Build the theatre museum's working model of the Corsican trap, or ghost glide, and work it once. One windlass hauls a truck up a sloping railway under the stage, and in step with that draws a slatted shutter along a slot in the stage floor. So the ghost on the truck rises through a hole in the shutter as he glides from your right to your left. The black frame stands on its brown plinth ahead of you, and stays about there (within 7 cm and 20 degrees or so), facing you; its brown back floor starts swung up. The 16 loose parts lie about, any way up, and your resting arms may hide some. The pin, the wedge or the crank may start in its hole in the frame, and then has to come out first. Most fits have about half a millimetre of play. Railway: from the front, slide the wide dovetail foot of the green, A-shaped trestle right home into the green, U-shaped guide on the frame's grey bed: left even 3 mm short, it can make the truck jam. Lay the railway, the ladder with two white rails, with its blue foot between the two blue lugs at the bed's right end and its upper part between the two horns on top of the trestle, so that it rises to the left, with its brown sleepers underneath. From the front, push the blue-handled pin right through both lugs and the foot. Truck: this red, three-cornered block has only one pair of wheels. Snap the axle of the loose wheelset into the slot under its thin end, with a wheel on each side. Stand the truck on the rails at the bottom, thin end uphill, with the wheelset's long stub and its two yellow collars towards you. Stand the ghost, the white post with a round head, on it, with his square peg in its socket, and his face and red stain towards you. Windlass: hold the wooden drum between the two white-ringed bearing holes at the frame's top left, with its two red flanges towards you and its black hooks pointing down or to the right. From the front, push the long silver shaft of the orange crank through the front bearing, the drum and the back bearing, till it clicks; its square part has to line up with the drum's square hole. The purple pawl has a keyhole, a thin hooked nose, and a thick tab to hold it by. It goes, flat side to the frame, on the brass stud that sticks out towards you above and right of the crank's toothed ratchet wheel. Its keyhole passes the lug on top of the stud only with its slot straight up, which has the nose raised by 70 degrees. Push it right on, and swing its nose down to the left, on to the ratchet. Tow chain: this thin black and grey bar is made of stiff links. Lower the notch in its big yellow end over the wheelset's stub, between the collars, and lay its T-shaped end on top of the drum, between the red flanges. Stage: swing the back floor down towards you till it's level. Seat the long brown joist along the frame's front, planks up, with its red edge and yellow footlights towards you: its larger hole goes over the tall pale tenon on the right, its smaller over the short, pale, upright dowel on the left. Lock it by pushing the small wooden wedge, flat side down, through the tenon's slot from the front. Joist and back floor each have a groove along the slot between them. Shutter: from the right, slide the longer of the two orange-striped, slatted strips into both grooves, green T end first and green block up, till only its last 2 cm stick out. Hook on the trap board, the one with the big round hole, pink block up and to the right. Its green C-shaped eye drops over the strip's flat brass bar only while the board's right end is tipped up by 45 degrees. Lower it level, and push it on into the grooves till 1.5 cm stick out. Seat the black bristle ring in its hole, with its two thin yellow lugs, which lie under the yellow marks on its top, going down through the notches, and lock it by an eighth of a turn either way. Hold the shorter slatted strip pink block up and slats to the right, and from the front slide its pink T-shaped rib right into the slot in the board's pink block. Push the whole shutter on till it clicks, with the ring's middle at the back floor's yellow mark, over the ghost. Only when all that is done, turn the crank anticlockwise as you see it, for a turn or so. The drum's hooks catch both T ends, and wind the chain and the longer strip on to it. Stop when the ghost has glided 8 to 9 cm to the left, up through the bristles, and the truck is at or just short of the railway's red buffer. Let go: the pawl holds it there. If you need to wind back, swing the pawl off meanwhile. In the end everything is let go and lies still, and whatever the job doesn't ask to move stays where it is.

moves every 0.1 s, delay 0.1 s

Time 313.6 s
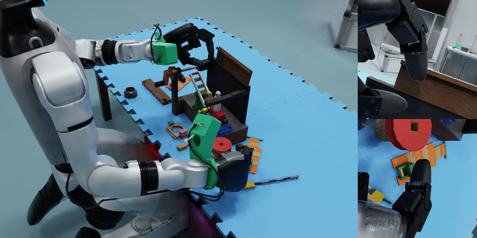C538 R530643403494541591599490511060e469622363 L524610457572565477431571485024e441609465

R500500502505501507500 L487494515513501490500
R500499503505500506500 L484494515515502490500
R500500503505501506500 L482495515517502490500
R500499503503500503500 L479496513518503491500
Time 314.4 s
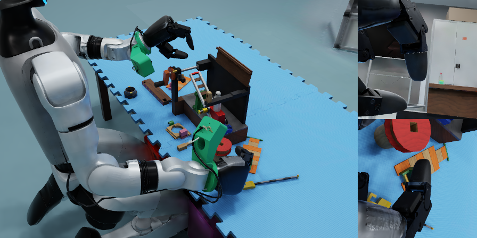C538 R530643404493534594600499508060e469622364 L511609464583556493447581524024e427607473

R500499502 L478504503517507497500
R500499502 L480506501515507498500
L482507501514507499500
L483507501512506500500
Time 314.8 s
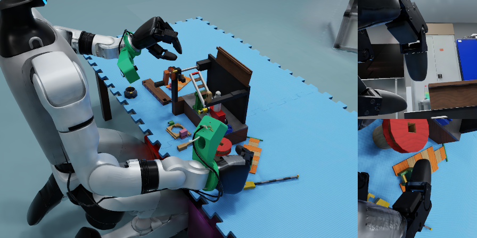C538 R530642404492534594600498509060e469622364 L503612463583555495452576545024e421604476

L485508501510505500500
L486509501509504501500
L487509501509504501500
L486511500509505502500
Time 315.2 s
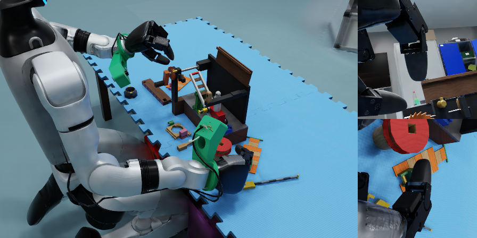C538 R530642404492534594600499509060e469622364 L499615462582557495456569558024e418602478

L486513499508505502500
L486516499508506503500
L486517499508506504500
L487518500507505504500
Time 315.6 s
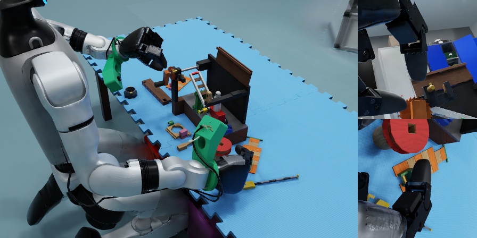C538 R530642404492534594600499509061e469622364 L494619460580559494459562567024e416601478

L488516501506503504500e493502498
L491513502504502503500
L493509504504501502500
L496506505503500502500
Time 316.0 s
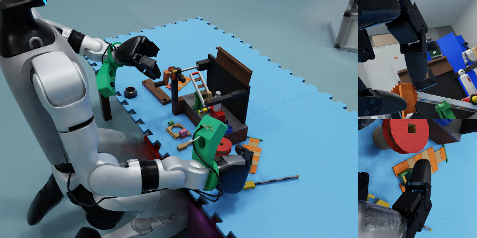C538 R530642404492534594600499509061e469622364 L490625457577564492462555575024e414601478

L495507505503500502500
L494508505502500502500
L494508506502500502500
L494508505502500502500
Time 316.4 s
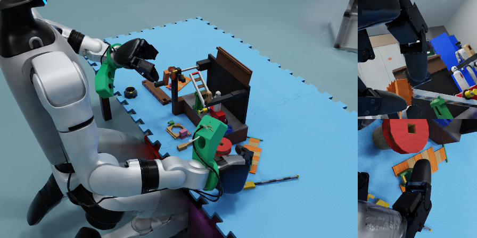C538 R530642404492534594600498509061e469622364 L489627457575565492464552577024e414601478

L495507506502499502500
L497504506
L498503507
L499502507
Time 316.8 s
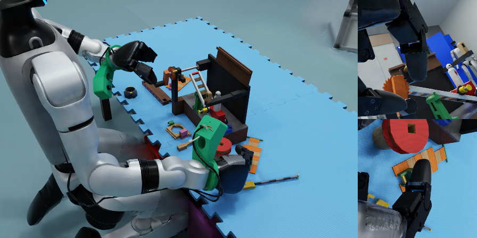C538 R530642404492534594600498509061e469622364 L488628456574566492464550579024e414601478

L499501507
L499501507
L499501507
L500500506
L500499504
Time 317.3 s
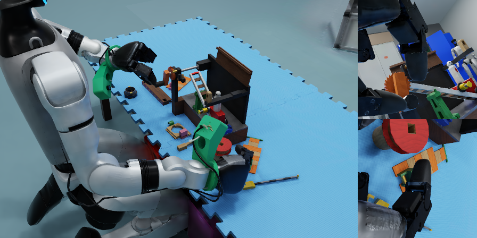C538 R530642404492534594600498509061e469622364 L488629458574567493463549578024e413601478

L500499503
hold
hold
hold
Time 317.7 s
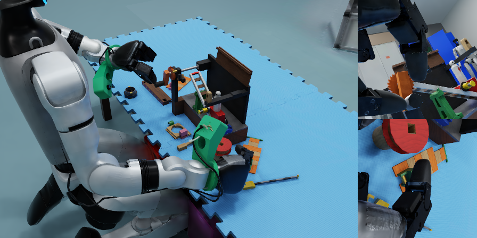C538 R530642404492534594600498509061e469622364 L488629458574567494462550578024e413601478

hold
L502503503
L503505506
L503505505
L503505501
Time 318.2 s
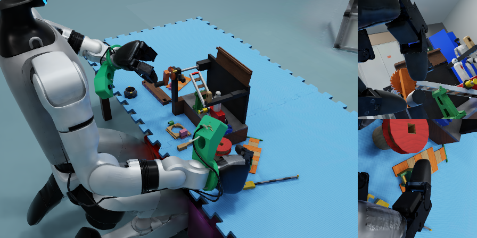C538 R530642404492534594600498509061e469622364 L488629460574566494462550578024e414601478

L505505498
L505505498
L505505498
L505506498
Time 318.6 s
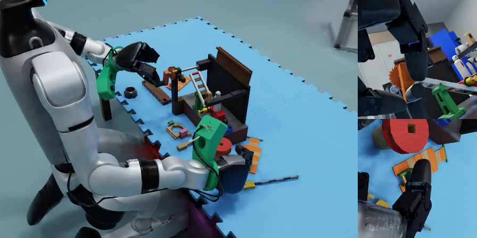C538 R530642404492534594600498509061e469622364 L490631460574567494461551577024e416602478

L504505497501501500494
L503505498501501501494
L502503498
L503503498
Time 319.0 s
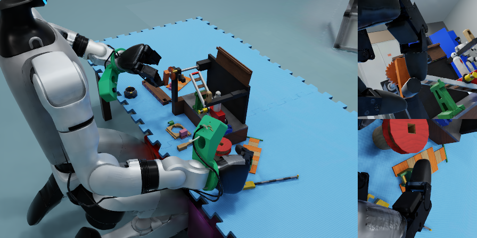C538 R530642404492534594600498509061e469622364 L491632460574567494461550577024e417603477

L502502498501501500478
L501501498501501500478
L500501498501501500486
L500501498501501500490
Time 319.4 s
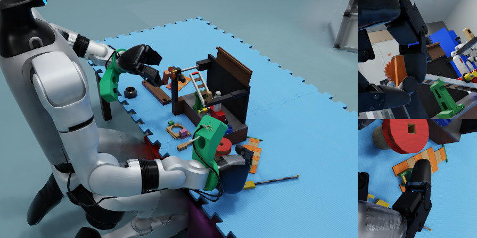C538 R530642404492534594600498509061e469622364 L491632460574567494461551577014e418603477

L500501498501501500490
L500501498501501500490
hold
hold
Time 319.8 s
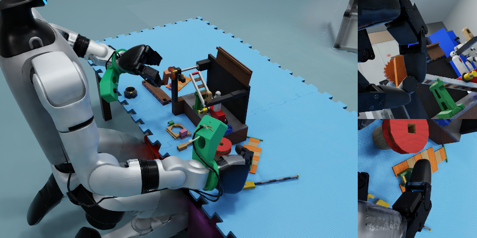C538 R530642404492534594600498509061e469622364 L492633460574567494462550578014e418603477

hold
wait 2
L498498504
L496496509
L495492511
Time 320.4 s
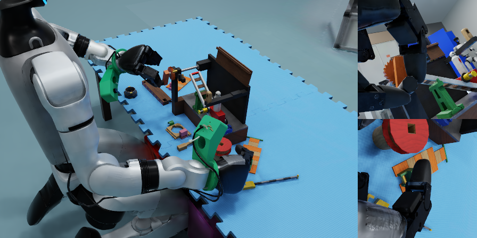C538 R530642404492534594600498509061e469622364 L491632460574567494462549579014e417602477

L495490512
L496487510
L497485509
L498484506
